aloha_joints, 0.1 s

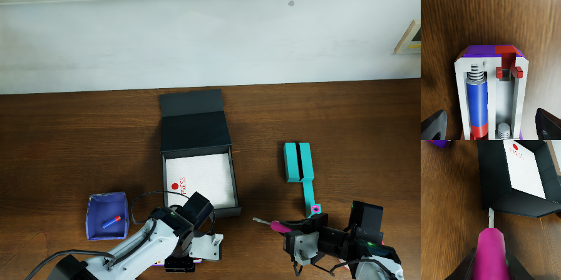R joints -16 74 30 -24 -55 -108, 258 -180 112, 43 73 -53, 81 -5 59, 21. L joints -39 101 57 -46 -1 53, 227 70 32, -1 0 -100, -100 4 1, 66. Camera 60 -7 941, 47 0 -88, -3 -100 -1
[-0.675, 1.760, 0.996, -0.808, -0.009, 0.931, 0.64, -0.287, 1.296, 0.517, -0.414, -0.957, -1.883, 0.20]

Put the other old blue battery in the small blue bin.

[-0.676, 1.781, 0.981, -0.777, -0.015, 0.936, 0.64, -0.287, 1.296, 0.517, -0.414, -0.957, -1.883, 0.07]
